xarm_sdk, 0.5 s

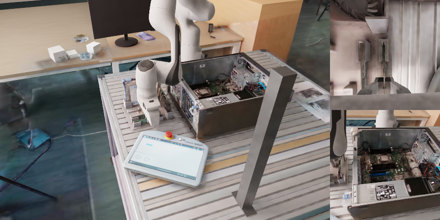R 619 -13 31, 0 0 -100, 74 68 0, 1. Camera 1487 402 812, -74 -28 -60, -36 93 0
arm.set_servo_cartesian([619.0, -13.5, 30.8, -179.9, 0.0, 132.5])
arm.set_gripper_position(12)

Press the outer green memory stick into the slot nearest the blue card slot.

arm.set_servo_cartesian([617.4, -13.1, 40.1, -179.8, -0.1, 132.5])
arm.set_gripper_position(0)
